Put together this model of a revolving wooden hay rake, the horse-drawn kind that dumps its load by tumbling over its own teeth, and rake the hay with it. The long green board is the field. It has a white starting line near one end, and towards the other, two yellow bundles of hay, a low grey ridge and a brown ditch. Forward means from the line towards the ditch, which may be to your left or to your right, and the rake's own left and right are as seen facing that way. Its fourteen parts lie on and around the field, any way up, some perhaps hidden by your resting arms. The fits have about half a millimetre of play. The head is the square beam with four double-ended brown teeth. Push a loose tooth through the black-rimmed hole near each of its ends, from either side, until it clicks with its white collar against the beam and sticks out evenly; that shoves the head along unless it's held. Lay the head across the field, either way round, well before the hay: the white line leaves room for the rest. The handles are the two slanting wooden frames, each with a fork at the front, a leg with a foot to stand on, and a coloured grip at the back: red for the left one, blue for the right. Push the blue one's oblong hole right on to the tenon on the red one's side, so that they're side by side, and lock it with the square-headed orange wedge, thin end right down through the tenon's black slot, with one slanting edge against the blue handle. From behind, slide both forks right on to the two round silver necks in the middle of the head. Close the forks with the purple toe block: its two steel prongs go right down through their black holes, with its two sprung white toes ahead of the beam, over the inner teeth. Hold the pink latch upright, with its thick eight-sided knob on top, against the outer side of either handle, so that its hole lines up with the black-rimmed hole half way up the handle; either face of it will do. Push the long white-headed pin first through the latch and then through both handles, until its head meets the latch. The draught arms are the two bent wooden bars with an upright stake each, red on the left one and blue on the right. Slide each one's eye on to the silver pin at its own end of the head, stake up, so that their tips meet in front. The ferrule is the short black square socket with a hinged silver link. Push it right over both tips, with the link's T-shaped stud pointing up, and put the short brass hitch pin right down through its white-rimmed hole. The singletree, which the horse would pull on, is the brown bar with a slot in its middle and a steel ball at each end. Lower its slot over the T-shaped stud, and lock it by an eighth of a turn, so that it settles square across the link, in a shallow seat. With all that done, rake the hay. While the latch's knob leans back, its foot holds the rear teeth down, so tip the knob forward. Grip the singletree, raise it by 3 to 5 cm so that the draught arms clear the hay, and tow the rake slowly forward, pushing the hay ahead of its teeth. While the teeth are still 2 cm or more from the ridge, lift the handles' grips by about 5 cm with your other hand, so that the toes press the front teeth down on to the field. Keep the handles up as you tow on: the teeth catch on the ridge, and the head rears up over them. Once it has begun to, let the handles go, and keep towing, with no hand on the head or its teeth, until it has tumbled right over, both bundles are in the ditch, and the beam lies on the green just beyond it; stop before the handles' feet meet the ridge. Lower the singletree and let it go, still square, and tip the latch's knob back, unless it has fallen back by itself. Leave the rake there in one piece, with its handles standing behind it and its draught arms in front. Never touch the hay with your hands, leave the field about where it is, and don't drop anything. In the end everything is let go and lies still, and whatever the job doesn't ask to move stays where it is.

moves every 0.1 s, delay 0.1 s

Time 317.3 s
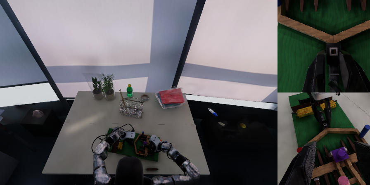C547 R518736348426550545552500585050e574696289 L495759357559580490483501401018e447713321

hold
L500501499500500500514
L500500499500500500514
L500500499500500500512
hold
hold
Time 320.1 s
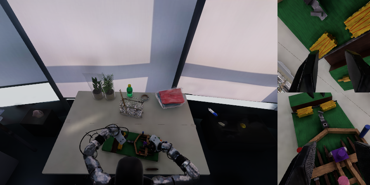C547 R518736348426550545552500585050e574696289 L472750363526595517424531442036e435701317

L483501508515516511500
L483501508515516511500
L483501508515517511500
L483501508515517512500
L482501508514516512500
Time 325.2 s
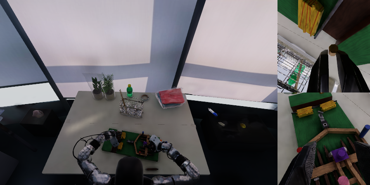C547 R518736348426550545552500585050e574696289 L463753371525583550415543470011e428704311

L519490497492484481490
L519489497492484481490
L519489497492484481490
L519490497492485481490
L518490497491485481490
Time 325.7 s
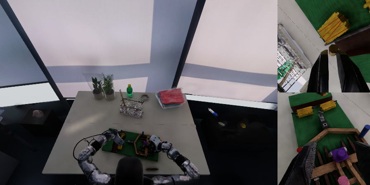C547 R518736348426550545552500585050e574696289 L470751369534582546437556446012e428706311

L518491497491485481490
L518491496491484482490
L518491496491484482490
L517491496491485482490
L517492496490485482490e504513499
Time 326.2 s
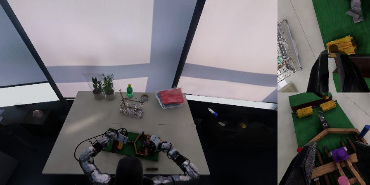C547 R518736348426550545552500585050e574696289 L477749367543579543465559427012e429709311

L517492496491485482490e505514499
L517490497491485482490
L515490497491484483490
L516491496491484483490
L515493495490484483490
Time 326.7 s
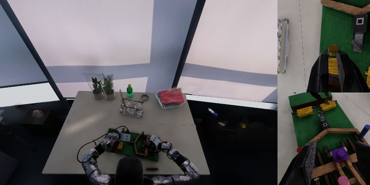C547 R518736348426550545552500585050e574696289 L485748365553574542497551414012e431714311

L514493495490485483490
L513493495490485483490
L512493494490485484490
L511494493490484484490
L510495492489484485490
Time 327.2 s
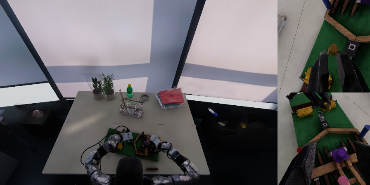C547 R518736348426550545552500585050e574696289 L491747362560568543527533410012e434720310

L508495492489485485490
L506496492489485485490
L504496492489485486490
L502496494493490490490
L500499497496494494490
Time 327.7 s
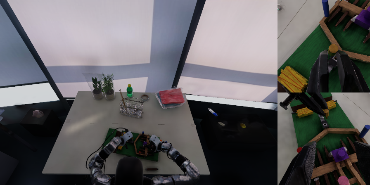C547 R518736348426550545552500585050e574696289 L494746358564563545551509414012e439728308

L500503498497496496490
L502505497497496496490
L501507497497496496490
L501505497498496496490
L501502498499498497490
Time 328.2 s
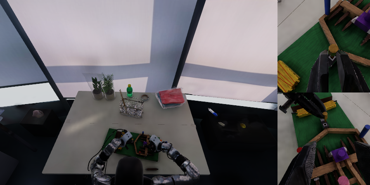C547 R518736348426550545552500585050e574696289 L494749357564562546558502418012e441731306

L502499499
L501498499
L501498499
L501498499
L501498498
L501498498
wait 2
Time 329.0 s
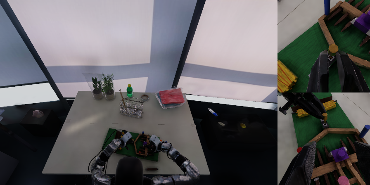C547 R518736348426550545552500585050e574696289 L495749357565560547558500419012e441732305

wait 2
L499501501
L498502501499500498490
L498502501
L498501501
hold
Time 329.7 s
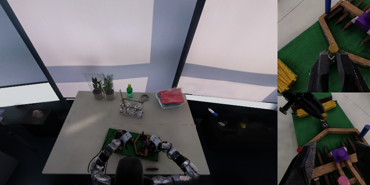C547 R518736348426550545552500585050e574696289 L494749357565560546559499419012e440732305

hold
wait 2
L500503500
L500506500501500499490
L500507500
L501507500
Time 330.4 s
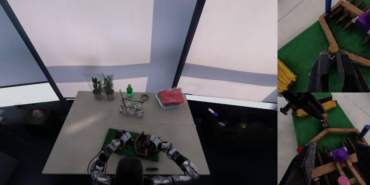C547 R518736348426550545552500585050e574696289 L494750357566559546559498419012e440732304

L500506501
L500507500
L500508500
L500509500
L501510500
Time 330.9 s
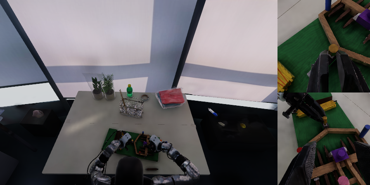C547 R518736348426550545552500585050e574696289 L494753357566558547559498419012e440733302

L501510500
L501507500
L501504499
L501502499
L501502499
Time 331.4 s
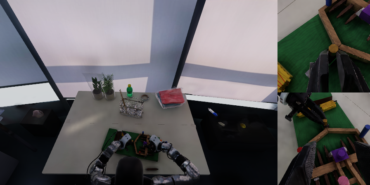C547 R518736348426550545552500585050e574696289 L494755357566558547559498419012e440734302

L501502499
L502502499
L501502499
L501502499
L501501499
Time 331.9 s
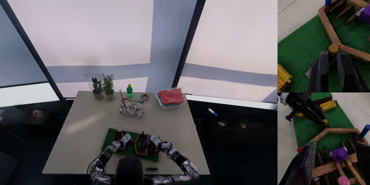C547 R518736348426550545552500585050e574696289 L494755358566558547559499419012e440734301

hold
hold
hold
L500500500
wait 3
R495502496501493502500 L500500500500500500514
R490504491502486505500 L500500500500500500509
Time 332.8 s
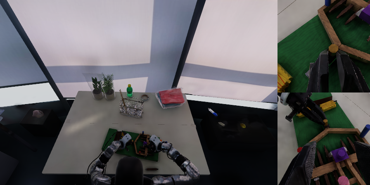C547 R518736347425549545552500586050e574697290 L494755358566559547559499419012e440734302

R489506486503482507495 L500500500500500500506
R491507483503481507495 L500497502
R496507475504480506494 L498490500
R500509469505480505500 L495484498
R509514466504483503494 L491478496501499499506
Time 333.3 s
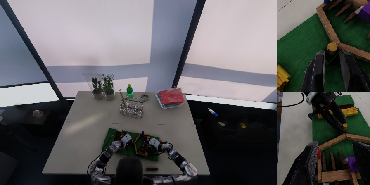C547 R514738340412539525528502596045e574702290 L494755357566559546559498419020e440734302

R514518467503485502495 L489474495501499499506
R516520470502488502500 L490474495
R519522473501490500500 L493483497
R522523475501491499500 L497491499
R524523477500493497500 L498496501
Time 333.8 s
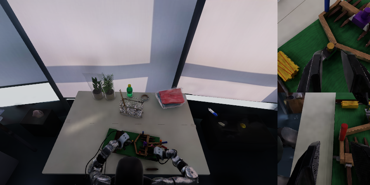C547 R520746327407536509510499600040e575705286 L491747355566559547559498419025e438732302

R526523478500494496500 L498497501
R528522478500495494500 L499497502
R528520480500495494500 L499497502
R520515485499497496500 L499498501
R517512487499498496500e500505493
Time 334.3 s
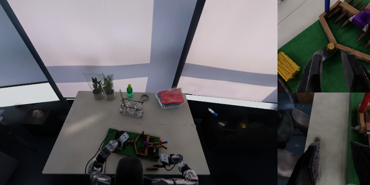C547 R532755318409542502502498600040e575707283 L491746355566558547559498419025e438732302

R515511487499498496500
R515509490500498495500
R513507492500498496500
R511507491499499497500
R510507492499499497500
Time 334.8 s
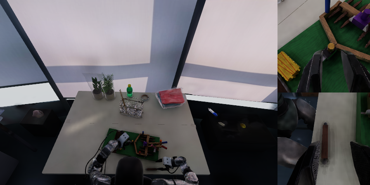C547 R537758314412547500499498600040e575708281 L491746355566558547559499419025e437732302

R509506493
R508506493498500498500
R508506492498500498500
R506505493
R504504494
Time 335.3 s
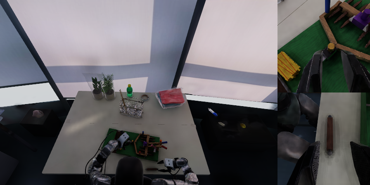C547 R540760313413549499498498600040e575708280 L490746355566558547559499419025e437732302

R502503496
R501503496
R501503496
R501502496
R501502497
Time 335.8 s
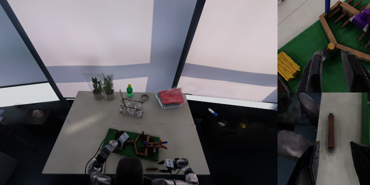C547 R541760312413550499498498600040e575709280 L490746355566558547559499419025e437732302

R501501498
hold
hold
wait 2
R491510500500500500494 L500498499508503502500
R482520500500500500494 L499496498515505504500
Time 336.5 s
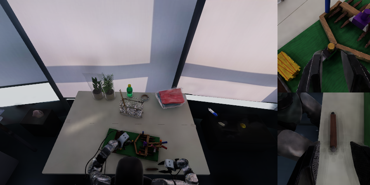C547 R541761311413550499498499600039e575709280 L490746355566558548559499419025e437732302

R479522499500500499495 L500494496521507506500
R481517498 L502493496522508506500
R489509499 L503492496523508506500
R493505499 L503493496523508507500
R498501500500499499467 L503493496523508507500
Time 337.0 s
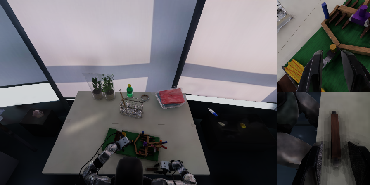C547 R534768311413550499499500600033e574713281 L490744353567549556550526418025e431731296

R498500500500499499467 L502493496523508507500
R499500500500498500480 L502493496523508506500
R499500500500499500490 L502493495523509506500
R500500501501499500490 L502493495523509506500
R500500500500500500490 L501494495522508507500
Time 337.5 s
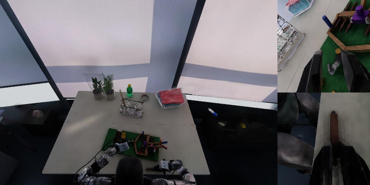C547 R534768311414550499498500600010e574713281 L490741352570535562538556426025e427730290

R495487504500498501490 L501495495520507506505
R490473508500497502490 L501496495518507506505
R488466510500497503490 L500498496515506505500
R482468515500497505490 L500499495514505505500
R477471520500497505490 L500499495514505505500
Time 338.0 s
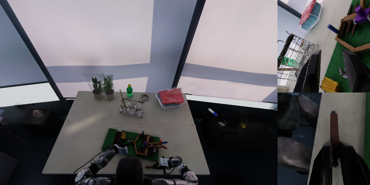C547 R532760314413550496494499600010e575708282 L490738350574523563526577442030e424728287

R475472524500497505490 L500499495514505505500
R476472524500498503490 L500499496514505505500
R478472526 L500500495514505505500
R480472526 L500500495514505505500
R482473529500502501490 L500501495514505505500
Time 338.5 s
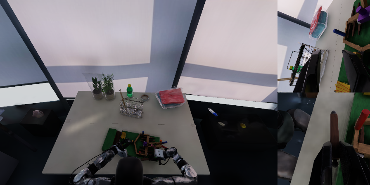C547 R523749324412547493490497600010e574706288 L490736349577513562518589459030e423727287

R483474531 L499501495514505505500
R484475533500503501490 L499500495514505505500
R483478534500504500490 L499500495514506505500
R482480534499505500490 L500500495514506505500
R481481532499504500490 L500500495513505504500
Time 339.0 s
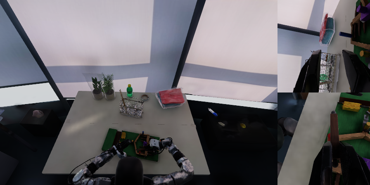C547 R515740337413548495493497600010e571705297 L490735348581505558510597479030e423726287

R487486523499503500490 L500501496508503503500
R487490517e490504513 L499501497507503503500
R486492513500502500490e490505512 L499501498506502503500
R484490514 L499501498506502503500
R488490514 L500501498505502502500
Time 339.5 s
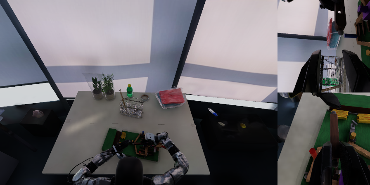C547 R509736345413549496496501600010e566707304 L490734347584500555505600492030e422725287

R488491512502501500490 L500501498504502502500
R490492510 L499502499504501502500
R491492509 L499502498503501501500
R491493508 L499502499503501501500
R491493508501500500490 L499502499
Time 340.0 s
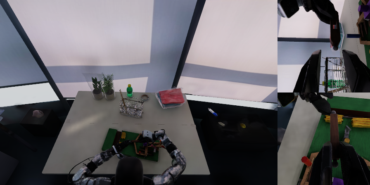C547 R505735349413549497497501600011e563707308 L490733346585498553503600499030e422725288

R492493507 L499502499502501502500
R494493506 L499502499
R496493504 L499502499
R496493503 L500502499
R496493502 L499502500
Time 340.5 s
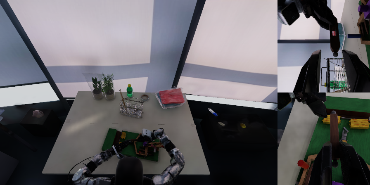C547 R503735350414550497498502600011e562707309 L490733346586498552502600501030e422725288

R496493502 L500502500
R496493502
R497494502
R498496501
R499497501
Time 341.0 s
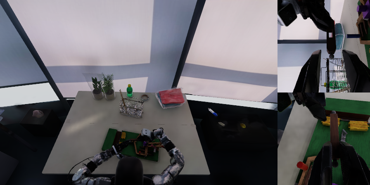C547 R503734350413550498497501600011e561706310 L490734346586498552501600501030e422725288

hold
hold
hold
hold
L505499503
L510498506
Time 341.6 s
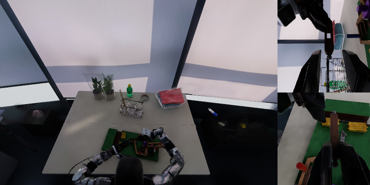C547 R502733351413550498497500600011e561706310 L490734346586498552501600501030e422725288

L512498508
L509499507500499501500
L507499505
L506499504
L508498504
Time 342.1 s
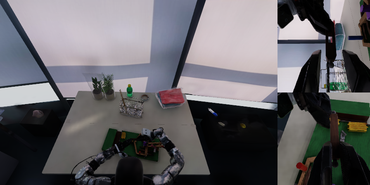C547 R502733351413550498497500600011e561706310 L494733349585499552501600501030e425727291

L508499504
L507500505
L504500503
L502500502
L501499500500500500470
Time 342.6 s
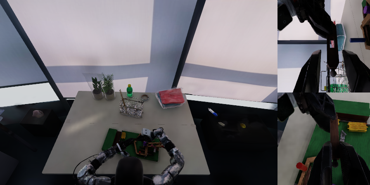C547 R503733351413550498498500600011e561706310 L496733350585499552501600501030e426728292

L501499500500500500470
L501499500500500500483
L501499500500500500486
L501499500500500500486
L501499500500500500486
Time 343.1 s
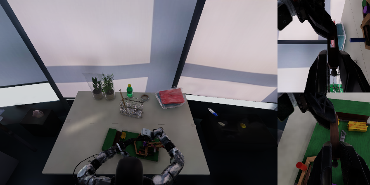C547 R503733351413550498497500600011e561706310 L496733350585499552501600501015e426728293

hold
hold
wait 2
R500500499500500500514
R500500499500500500514
R500500500500500500512
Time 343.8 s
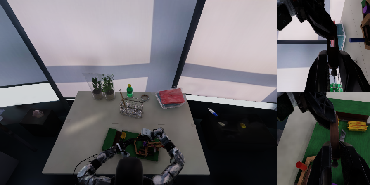C547 R503733351414550498497500600016e561706310 L496733350585499552501600500015e426728293

hold
hold
hold
hold
R505495500
R510490500
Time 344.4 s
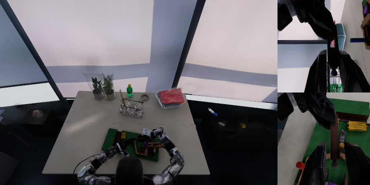C547 R503733351414550498498500600023e562706310 L497733350585499552501600500015e426728293

R518482500500500500506
R521476500499499501506
R515482500 L497503501493497498490
R506491500 L495505502485495495490
R501497499 L493506504479494492490
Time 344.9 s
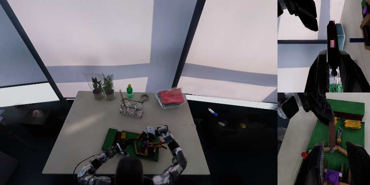C547 R510727351414551498497499600029e564702308 L496733350585500553502600497015e426728292

L492505505478493491490
L492506504478493491490
L492506504477493491490
L492506504477493491490
L492506503477493491490
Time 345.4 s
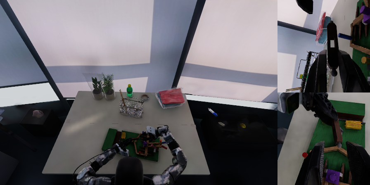C547 R510726351414550498497500600029e564702308 L493736352579509560514593467015e426729290

L492507503477493491490
L492507503478493492490
L492507503477493492490
L492507503477493492490
L492507503477493491490
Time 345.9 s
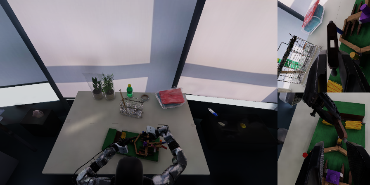C547 R510726351414550498497500600029e564702308 L490739354575521563528576441015e426729289

L492508503477493491490
L493507503478494491490
L493507503478494491490
L493506503478494492490
L492507502477493492490
